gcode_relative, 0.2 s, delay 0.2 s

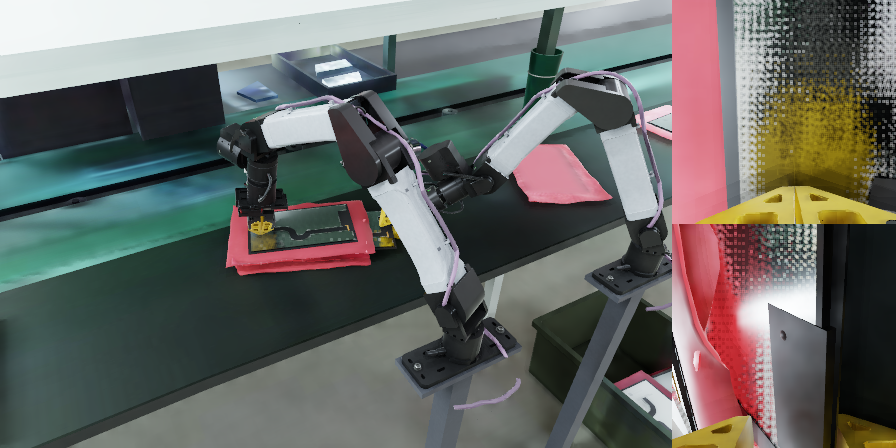R 339 162 26, 34 74 -57, -24 -52 -82, 26. L 434 423 48, 15 7 -99, -27 -96 -10, 0. Camera -418 687 693, 72 -38 -59, -46 -89 0

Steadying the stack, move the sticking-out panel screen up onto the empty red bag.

T1 G91 G1 X-0.5 Y-0.3 Z4.5 A5.7 B-2.5 C0.1 S15.8
